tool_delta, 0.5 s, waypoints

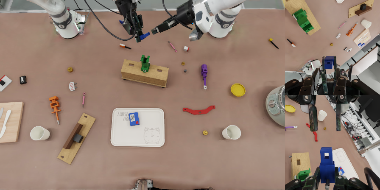R -27 664 501, 37 67 -64, -42 -50 -76, 26. L 45 604 497, -77 64 4, -45 -49 -75, 32. Camera 1050, -2 94 33, 100 2 0

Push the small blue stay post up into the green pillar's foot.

R473481497486505516474 L500498500500501500499
